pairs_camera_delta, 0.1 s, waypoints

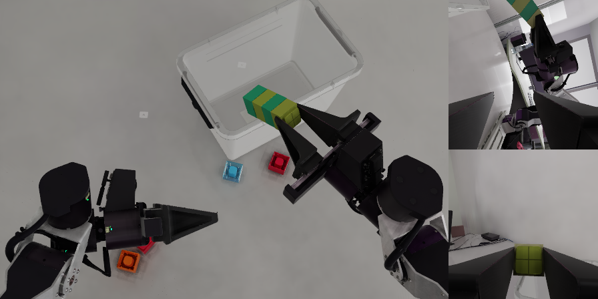R 88 -45 706, -68 -68 29, 74 -60 31, 31. L -27 93 717, 97 -8 24, 23 -9 -97, 50. Camera 946, 0 -40 -92

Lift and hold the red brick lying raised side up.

R: position x=+5 y=-39 z=+19 rotation rx=-3.6 ry=+2.5 rz=+2.7 grip=-31 | L: position x=-24 y=+10 z=+20 rotation rx=+4.1 ry=-7.5 rz=+3.2 grip=+1
